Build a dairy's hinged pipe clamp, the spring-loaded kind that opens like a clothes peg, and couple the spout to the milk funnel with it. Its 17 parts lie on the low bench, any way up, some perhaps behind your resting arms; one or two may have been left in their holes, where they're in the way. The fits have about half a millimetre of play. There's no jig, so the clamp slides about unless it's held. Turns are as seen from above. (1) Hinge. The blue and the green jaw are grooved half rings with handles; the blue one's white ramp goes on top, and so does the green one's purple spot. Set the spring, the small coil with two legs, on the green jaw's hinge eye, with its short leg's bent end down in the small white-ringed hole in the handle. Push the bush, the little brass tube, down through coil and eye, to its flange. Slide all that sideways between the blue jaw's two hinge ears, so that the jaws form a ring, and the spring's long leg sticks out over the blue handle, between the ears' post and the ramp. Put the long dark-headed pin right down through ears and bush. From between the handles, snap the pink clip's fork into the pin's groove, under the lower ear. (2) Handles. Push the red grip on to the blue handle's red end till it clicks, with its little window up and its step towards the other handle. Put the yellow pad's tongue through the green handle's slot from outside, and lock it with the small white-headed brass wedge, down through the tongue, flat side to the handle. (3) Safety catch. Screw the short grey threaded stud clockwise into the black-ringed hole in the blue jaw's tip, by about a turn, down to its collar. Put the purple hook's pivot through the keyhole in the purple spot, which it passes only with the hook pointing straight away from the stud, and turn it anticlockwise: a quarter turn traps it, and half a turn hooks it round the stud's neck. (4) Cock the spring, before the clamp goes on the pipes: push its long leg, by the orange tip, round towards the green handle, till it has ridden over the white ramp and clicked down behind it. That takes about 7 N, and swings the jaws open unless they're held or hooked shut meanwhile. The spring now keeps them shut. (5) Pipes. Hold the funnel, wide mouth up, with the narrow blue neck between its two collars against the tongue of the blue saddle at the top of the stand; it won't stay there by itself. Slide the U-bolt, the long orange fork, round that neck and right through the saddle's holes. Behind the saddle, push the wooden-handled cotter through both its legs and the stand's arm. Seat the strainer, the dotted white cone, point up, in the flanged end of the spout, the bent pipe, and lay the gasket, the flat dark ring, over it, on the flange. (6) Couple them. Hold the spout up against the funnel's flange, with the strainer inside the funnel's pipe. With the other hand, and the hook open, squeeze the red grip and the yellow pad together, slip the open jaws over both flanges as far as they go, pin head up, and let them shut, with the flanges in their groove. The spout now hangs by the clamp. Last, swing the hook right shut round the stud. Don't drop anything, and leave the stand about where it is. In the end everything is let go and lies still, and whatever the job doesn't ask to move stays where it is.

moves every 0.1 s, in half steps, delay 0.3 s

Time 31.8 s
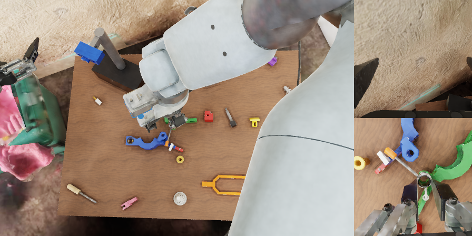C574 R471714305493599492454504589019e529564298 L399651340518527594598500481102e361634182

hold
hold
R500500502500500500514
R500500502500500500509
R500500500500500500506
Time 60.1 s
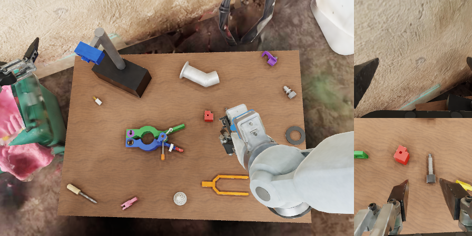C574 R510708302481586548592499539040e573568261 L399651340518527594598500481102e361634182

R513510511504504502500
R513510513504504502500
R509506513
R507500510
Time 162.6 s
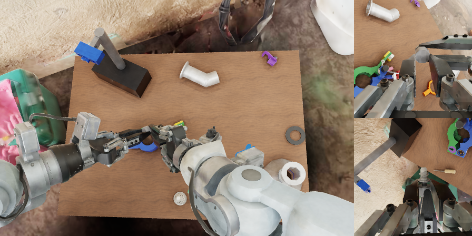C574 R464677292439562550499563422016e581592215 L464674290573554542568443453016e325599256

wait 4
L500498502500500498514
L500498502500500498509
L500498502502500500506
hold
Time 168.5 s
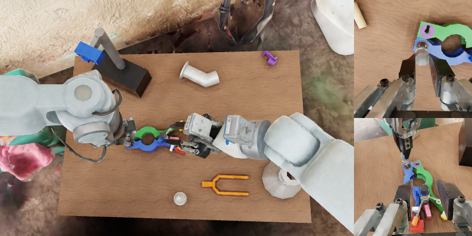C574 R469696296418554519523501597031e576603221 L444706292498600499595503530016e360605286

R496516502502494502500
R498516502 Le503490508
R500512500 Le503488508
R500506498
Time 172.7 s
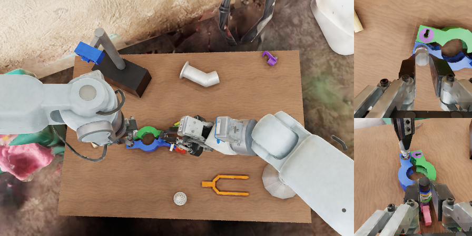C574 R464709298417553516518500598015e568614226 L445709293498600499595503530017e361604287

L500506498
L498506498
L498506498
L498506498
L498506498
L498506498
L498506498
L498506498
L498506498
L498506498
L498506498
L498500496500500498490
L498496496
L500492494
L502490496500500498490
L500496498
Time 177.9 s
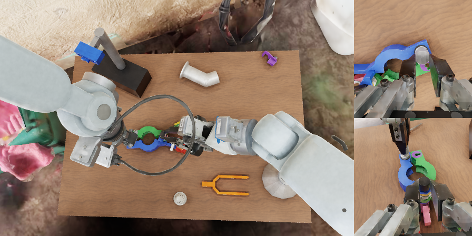C574 R464709298417553516518500598014e568614226 L444711293500600500421499561016e399559305

L500502494498604500490
L499502492498604500490
L500502494498606502490e494506500
L500500494498606500490e488508501
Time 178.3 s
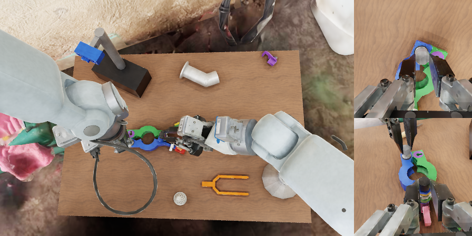C574 R464709298417553516518500598014e568614226 L444712294500600501480499598016e399559305

L500502494498608500490
L500502494498612500490
L500502494500612500490e496504500
L500502494500564500490e490508501
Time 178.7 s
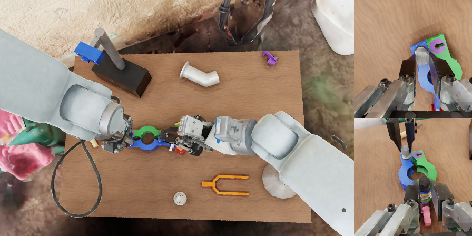C574 R464709298417553516518500598014e568614226 L445712293500600501554499584016e399559305

L499502492498516500490
L501502492
L501502492
L501502492
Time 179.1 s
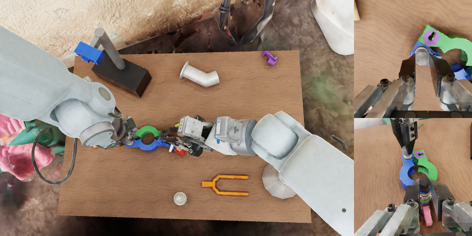C574 R464709297417553515518500598014e568614226 L445712293501600501588499548016e399559305

L501502492
L502502494
L500502494
L499502492
L501502492
L501502492
L501502492
L499502492
R500500500500500500514 L499502492498500500514
R500500500500500500509 L501502492498500500508
R500500498500500500507 L502500494498500500505
hold
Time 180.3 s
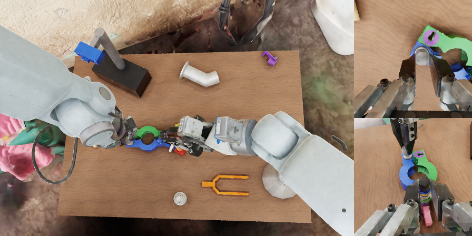C574 R464709298417553516518500598019e568614226 L445712293500600501588499548021e399559305

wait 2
R516478497500498498500 L496476498500498500500
R530456496502498496500 L492454499500496500500
R541466515511496483500 L466458498500482500500e430480499
R542488529518494473500 L442474498500470500500e404498497
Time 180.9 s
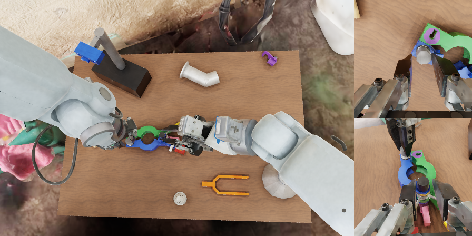C574 R465708297417554515518500598023e570612225 L445711293500600500587499549024e396559305

R541492537522492468506 L431484493498466500500
R543494535522492468506 L437484492498468498500
R540494533522492468507 L436482499500466498505
R542498531520492468500 L432482499500466500505
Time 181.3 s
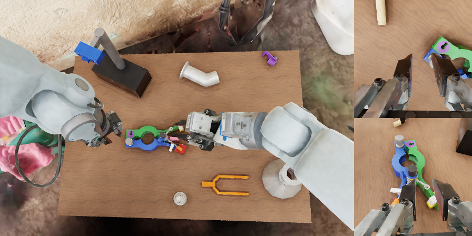C574 R476705303430568520512484598026e574605225 L433704293500600501575500566024e381555304

R542498531520492468500 L431484495500466500505
R542498533520492468500 L432484497500466500500
R540498531518492469500 L460490497498434500500e434508475
R540498531518490469500 L488496499500402500500e430544471
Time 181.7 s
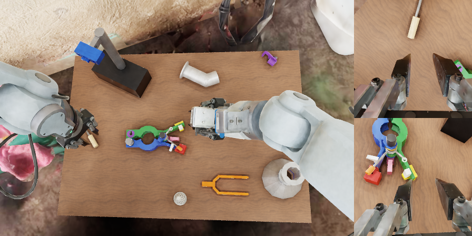C574 R486705310447580528501468595031e576601227 L419701294500600501556499583029e365555300

R542498531516488467500 L506500500502394498500
R544500531514490465500 L506500496500392498500
R542498533512490465508e493508515 L506500496500394498500e460546475
R538498529512488467508e491512515 L504498502500388500500
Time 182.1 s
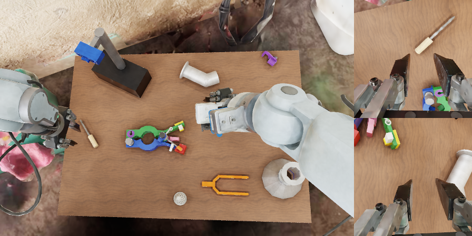C574 R495706316463586534488459590031e577600228 L415700295499600501499499600030e353559295

R538498533514490467509 L500500500500384500500
R540500533514490465505 L500500500500380500500
R536502529512488465500 L498500500500388500500e476536478
R540502531510490465500 L500500500500392500500e478536476
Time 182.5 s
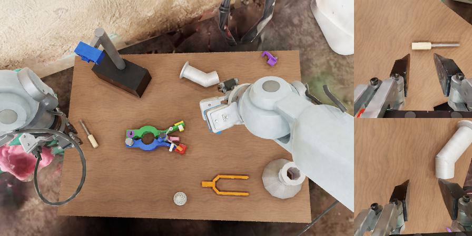C574 R506706324487590542467456584040e575601232 L415700294500600500421500561030e344570289

R544502531508490465500 L500500500500440500500
R546504531505490464500 L500502500500486500500
R546504533505492464500
R544504533505492464500e476526524
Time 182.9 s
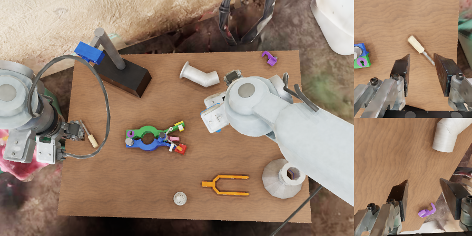C574 R514706329504588548452460578042e573603237 L415700294500600500400500508030e340575285

R548504533503492462500e475528520
R546508527503492464500
R527506516502494478500
R525506512501496482500
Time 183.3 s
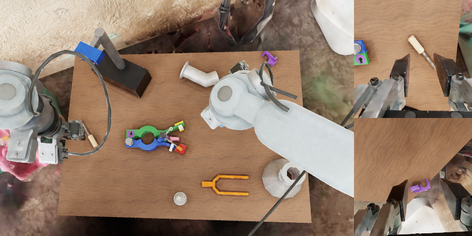C574 R525706337527580553436474572042e569606243 L415700294500600500400500507030e340576285

R529502518502496478500
R527502518500496478500e482520505
R519504511501496486500e486520497
R515510507499500492500
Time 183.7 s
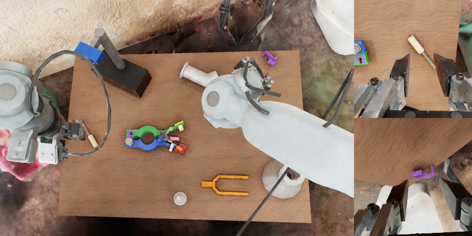C574 R530707340536575556430481569042e566609246 L415700294500600500400500507030e340576285

R514512505499500492500
R511510507500498494500
R511510507500498494500
R511508509502498494500e490516497
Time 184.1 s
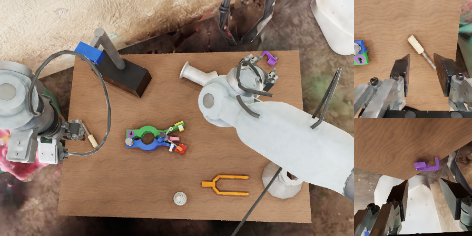C574 R533708343541571557428487568042e564611246 L415700294500600500400500507030e340576285

R509510507502498494500e488518495
R508510499
R504506500
hold
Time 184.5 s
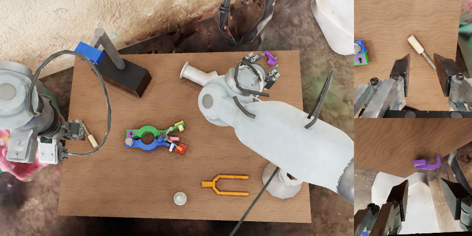C574 R535710345543569558426489567042e563613247 L415700294500600500400500507030e340576285

hold
hold
hold
R502514506496500500490
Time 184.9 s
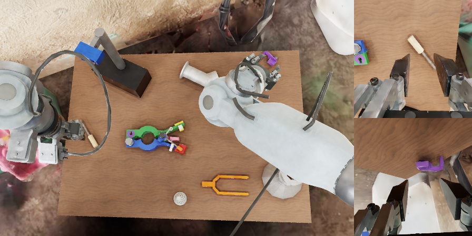C574 R536710345543569558426490567042e562614246 L415700294500600500400500507030e340576285

R505524508494500502490
R509524509494502502492
R509514509
R505510510
R504510506
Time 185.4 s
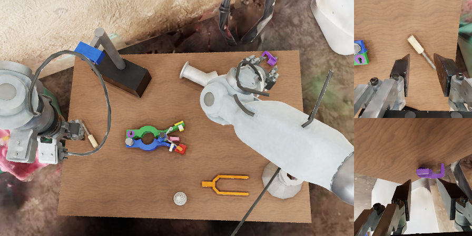C574 R536714345542572556426491567032e561615247 L415700294500600500400500507030e340576285

R504512506
R504514506
R502514504
R504510502
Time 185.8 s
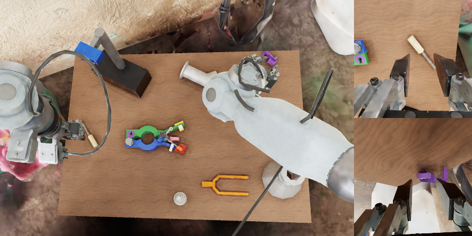C574 R537717347542571556427491567032e559616248 L415700294500600500400500507030e340576285

R502508500
R502504500
hold
R500502498498500502476
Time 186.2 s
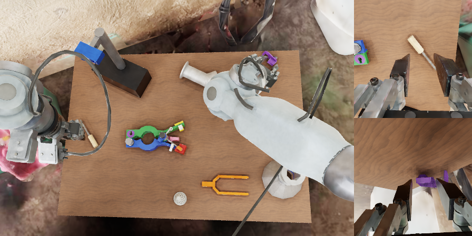C574 R537718348543571556427491567032e559616248 L415700294500600500400500507030e340576285

R500500498498500502476
R502498500500500500484
R500498500500500500491
R500498500500500500491
